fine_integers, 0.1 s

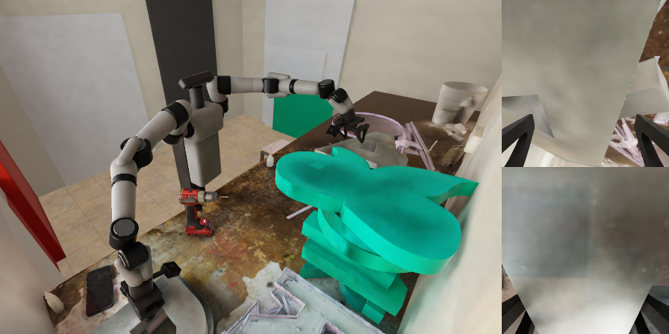R 354 -641 93, -8 -16 -98, 99 -14 -6, 70. L 630 250 323, 35 20 -91, -86 46 -23, 86. Camera 793 -752 804, -47 68 -56, 83 56 0
35358,-64145,9311,23046,20168,-2611,6985,63025,25007,32254,-14450,23101,-298,8623

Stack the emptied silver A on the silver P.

35223,-64115,9107,23055,20251,-2645,2892,63224,25096,31599,-14394,23131,-281,8690
